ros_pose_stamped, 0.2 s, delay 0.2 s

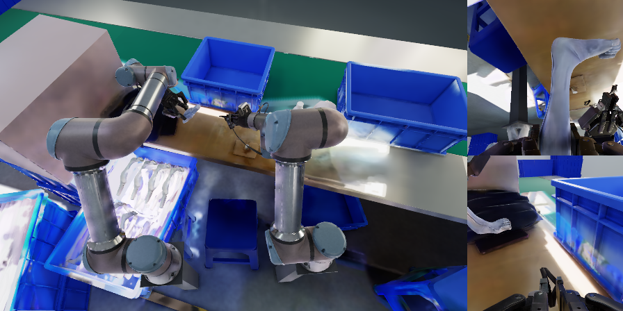R 645 3 120, 58 64 -50, 74 -68 0, 12. L 598 193 212, -45 -70 -56, 80 -59 10, 36. Camera -180 22 1066, 53 -3 -85, -7 -100 -1
right_pose: {position: {x: 0.6447, y: 0.0026, z: 0.1202}, orientation: {x: -0.793, y: -0.349, z: -0.457, w: 0.200}}
right_gripper: {position: 0.0121}
left_pose: {position: {x: 0.5978, y: 0.1927, z: 0.2121}, orientation: {x: 0.799, y: 0.375, z: -0.398, w: 0.249}}
left_gripper: {position: 0.0364}

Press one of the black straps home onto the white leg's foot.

right_pose: {position: {x: 0.6442, y: 0.1438, z: 0.1546}, orientation: {x: -0.760, y: -0.360, z: -0.477, w: 0.256}}
right_gripper: {position: 0.0023}
left_pose: {position: {x: 0.5977, y: 0.1927, z: 0.2120}, orientation: {x: 0.799, y: 0.375, z: -0.399, w: 0.250}}
left_gripper: {position: 0.0200}
